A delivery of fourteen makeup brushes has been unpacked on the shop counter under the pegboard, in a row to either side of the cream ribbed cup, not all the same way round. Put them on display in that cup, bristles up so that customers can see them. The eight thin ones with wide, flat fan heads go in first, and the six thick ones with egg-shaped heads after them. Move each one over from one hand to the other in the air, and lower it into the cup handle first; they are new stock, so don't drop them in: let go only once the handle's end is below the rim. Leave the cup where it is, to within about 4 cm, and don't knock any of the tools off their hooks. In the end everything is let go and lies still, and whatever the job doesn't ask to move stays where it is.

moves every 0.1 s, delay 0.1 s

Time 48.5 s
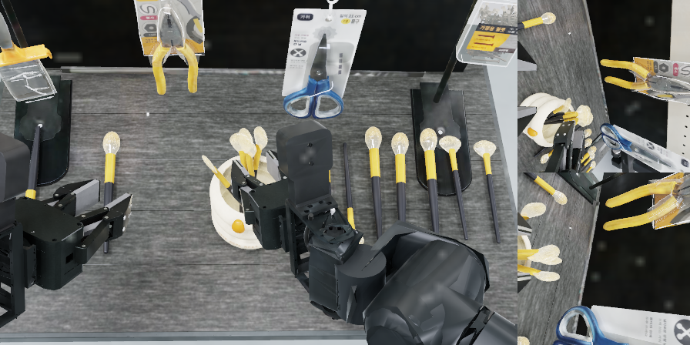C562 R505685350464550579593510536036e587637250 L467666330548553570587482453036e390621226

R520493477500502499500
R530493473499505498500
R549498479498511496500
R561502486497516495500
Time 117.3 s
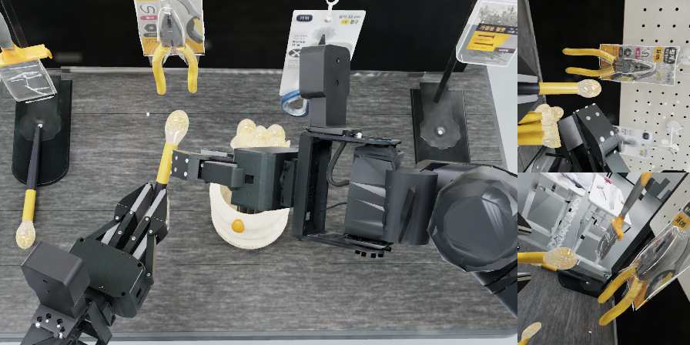C562 R487660338421547539561568542036e589630257 L478670333541507591591495459012e407638220

hold
hold
hold
hold
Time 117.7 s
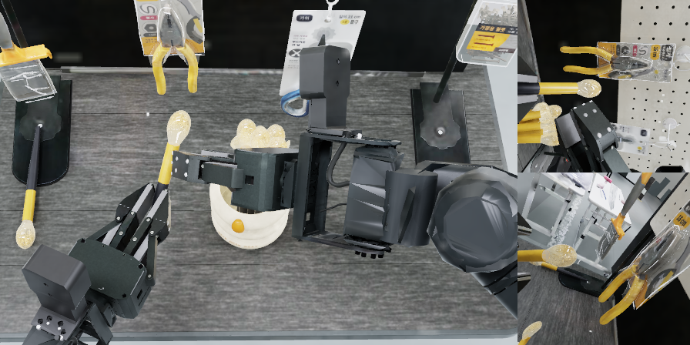C562 R487661338421547539561568542036e589630257 L479670333541506591591495459012e407639220

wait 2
R495504502500500501493
R491508504501500501493
R485512506501500500495
R482512507
R485507506
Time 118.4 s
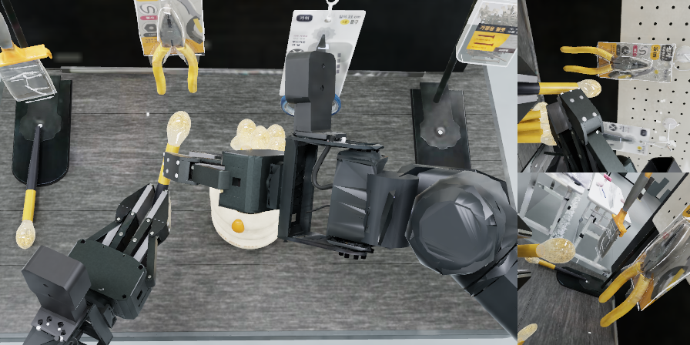C562 R484664339421547539561567542030e586631258 L479670333541505591591495459012e407639220

R490504505
R496501504500500501470
R498499501500500501470
R500499501501500500482
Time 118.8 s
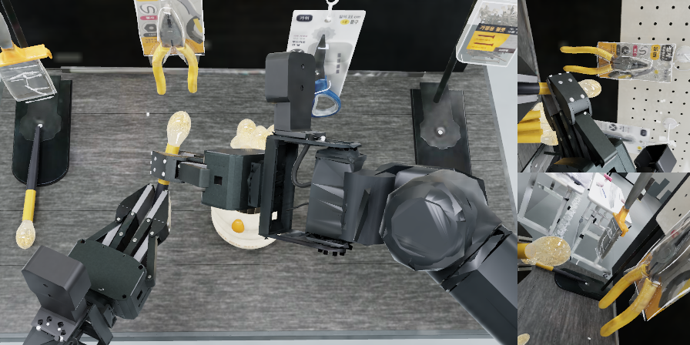C562 R479666341421547539561567542019e581631259 L479670333541505591591495459012e407639220

R501499502501500500488
R501499502500500500488
R501499502500500500488
R501499502 L500499500500500500514
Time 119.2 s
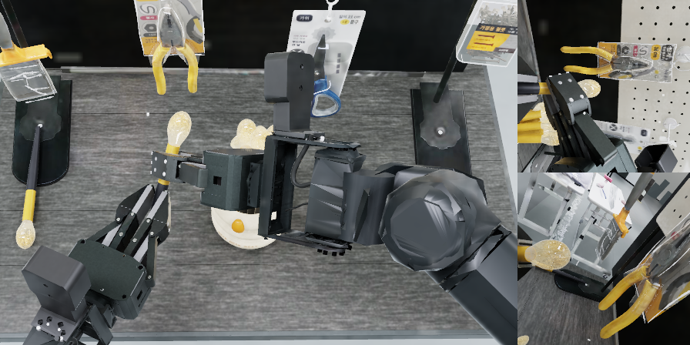C562 R479666341420546539560568543013e581631259 L479670333541506591591495459012e407639220

L500499500500500500514
L500499500500500500511
hold
hold
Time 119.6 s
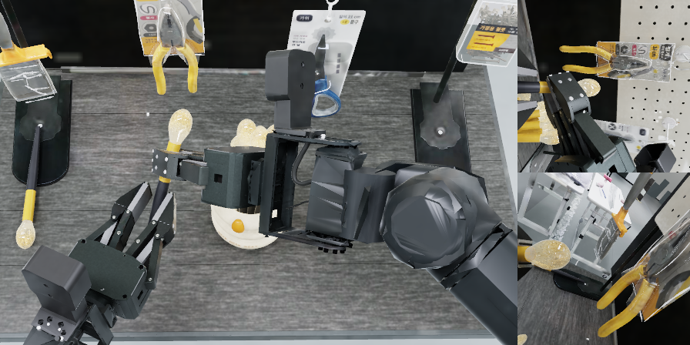C562 R479666341421546539560567543013e581631260 L479670333541505591591495459024e407639220

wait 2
L496496493
L493492486
R503498500503502498490 L481498487495497501500
R506496500505503496490 L470505491490494502500
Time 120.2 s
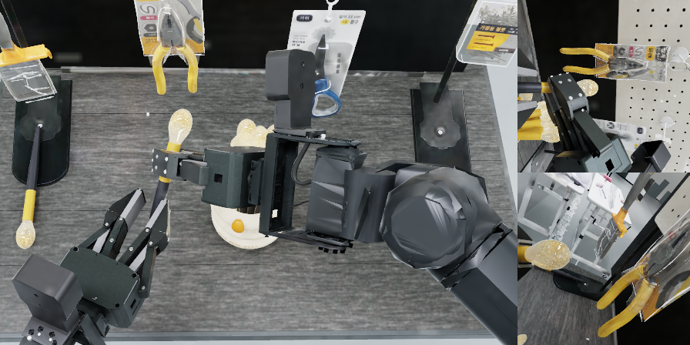C562 R480666341421547540561567543013e582631259 L476669330540507591591495460024e403636218

R513490499510506491490e517499494 L455516500484490504500
R519485500515508487490e521499492 L445525505478487506500
R522484501519508484490 L441530511477486507500
R524485504520510482490 L442531515477486507500
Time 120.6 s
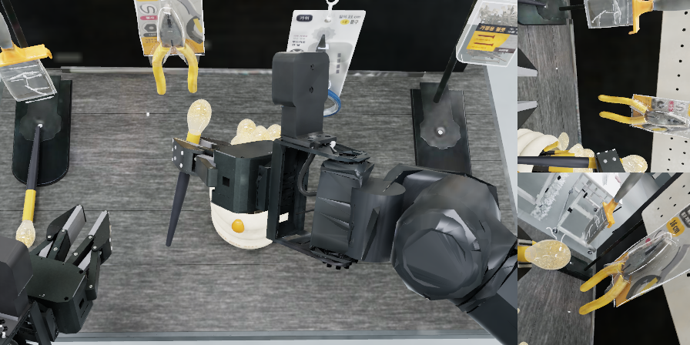C562 R487661343434550556575548546013e588631257 L457678329524535591597492477024e395628218

R524491508520510483490 L447536521479486506500
R521494511520509484490 L451537527482487506500e513510523
R519499510516508486490 L462536527485489504500e518515525
R514499508512507489490 L470529526488491503500
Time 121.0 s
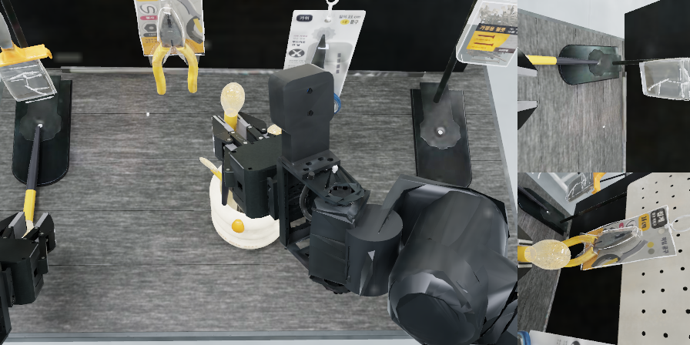C562 R497657348454545576588517543013e591631255 L439694335506561579600496495024e395627223

R509500507508505492490 L480518519492494502500
R504500504505502495490 L489511513496496501500
R501499502503501498490 L496505506
L499502502
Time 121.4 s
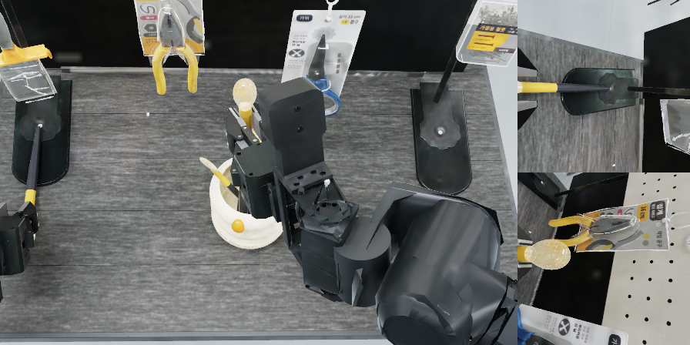C562 R501657351465539585592501538013e591631255 L429703342497570571600499505024e400630232

hold
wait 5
R499509498499500500490 L501502509
R499517497498500500490 L500504517
R498528495496500499490 L499505532500501500500
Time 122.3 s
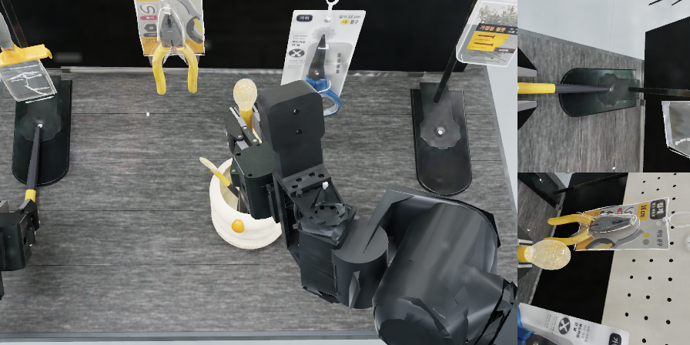C562 R501659351466539585593500537013e590631255 L429704345497571571600500505024e402631235

R498533494496500499490 L498506543
R497535493496500499490 L498505545501501500500
R498536493496500498490 L499505542
R497530494496499499490 L498512527
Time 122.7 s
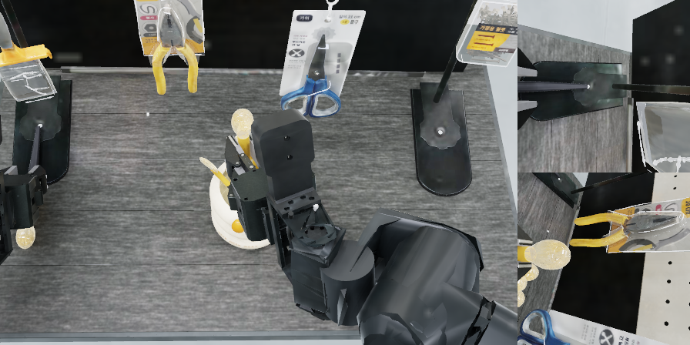C562 R501671349467544583593501537013e588634253 L429708360498571571600499503024e411632246

R498525495497499499490 L500516515
R499516498 L499516504
R499510498 L500510501
R499504499499500500525 L499503501500500501475
